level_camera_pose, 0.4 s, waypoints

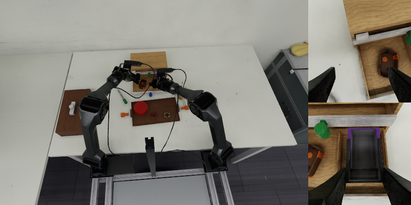R 27 889 641, -5 80 60, 100 0 8, 52. L -156 852 657, 8 85 51, 99 0 -16, 81. Camera 954, -1 87 49, 100 1 0
R507722410495580560600500508052 L461713414508585551599500484081

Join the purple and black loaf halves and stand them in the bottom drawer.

R507725410496581559600499507040 L461713414509585552599500484082
